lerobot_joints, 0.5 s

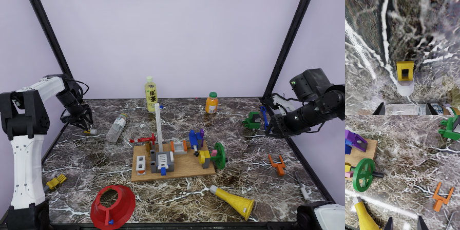R joints 14 62 68 -68 -6 -1, 237 -330 222, 42 21 -88, 27 -96 -10, 26. L joints 7 136 123 -79 15 -75, 452 409 58, -3 -27 -96, 99 -12 0, 47. Camera -171 -6 653, 76 1 -65, 0 -100 -1
{"right_j1.pos": 14.3, "right_j2.pos": 62.4, "right_j3.pos": 68.2, "right_j4.pos": -68.3, "right_j5.pos": -5.8, "right_j6.pos": -1.5, "right_grip.pos": 27, "left_j1.pos": 6.8, "left_j2.pos": 136.5, "left_j3.pos": 122.5, "left_j4.pos": -79.3, "left_j5.pos": 14.6, "left_j6.pos": -75.1, "left_grip.pos": 49}

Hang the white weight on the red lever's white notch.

{"right_j1.pos": 14.3, "right_j2.pos": 62.4, "right_j3.pos": 68.2, "right_j4.pos": -68.3, "right_j5.pos": -5.8, "right_j6.pos": -1.5, "right_grip.pos": 27, "left_j1.pos": 6.2, "left_j2.pos": 137.0, "left_j3.pos": 121.5, "left_j4.pos": -78.0, "left_j5.pos": 13.9, "left_j6.pos": -75.8, "left_grip.pos": 49}
